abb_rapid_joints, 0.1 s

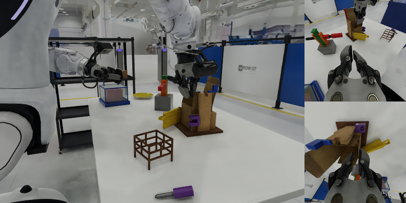R joints -4 -63 -7 -73 154 33 -70, 510 -157 123, 13 -4 -99, -99 10 -13, 16. L joints 112 -54 -62 -125 79 -2 -5, 314 56 168, 71 -67 -21, -68 -73 0, 0. Camera 161 -746 267, 33 91 -24, 94 -34 0
T_ROB_R: MoveAbsJ [-3.7,-63.0,-6.7,-72.7,153.8,33.2,-70.0], vmax, fine, tool0;
T_ROB_R: g_MoveTo 15.8;
T_ROB_L: MoveAbsJ [112.2,-54.4,-62.3,-125.4,78.9,-1.7,-4.5], vmax, fine, tool0;
T_ROB_L: g_MoveTo 0.0;

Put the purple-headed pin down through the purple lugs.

T_ROB_R: MoveAbsJ [-3.6,-56.5,-7.7,-88.2,137.9,19.7,-65.2], vmax, fine, tool0;
T_ROB_R: g_MoveTo 2.1;
T_ROB_L: g_MoveTo 0.2;
